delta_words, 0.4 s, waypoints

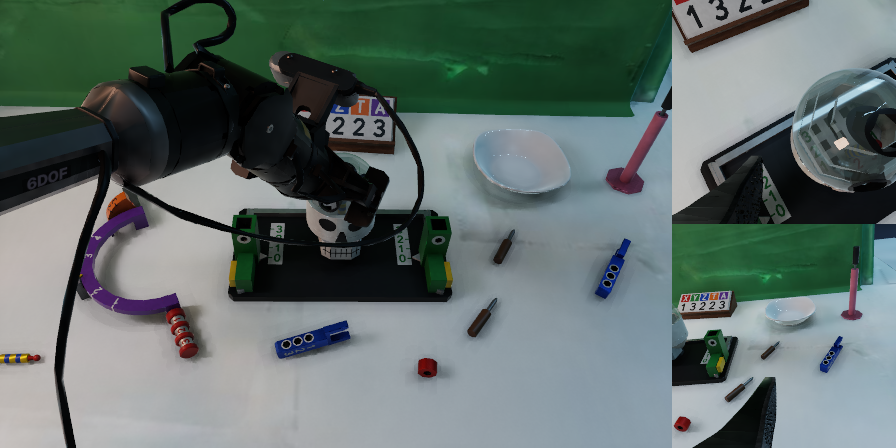R 321 363 163, -4 20 98, 100 10 2, 100. L -1 410 420, 29 81 51, 87 0 -49, 100. Camera 537, 2 75 67, 100 -3 0

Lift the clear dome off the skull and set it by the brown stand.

L right 19 down 49 away 28 tipaway 0
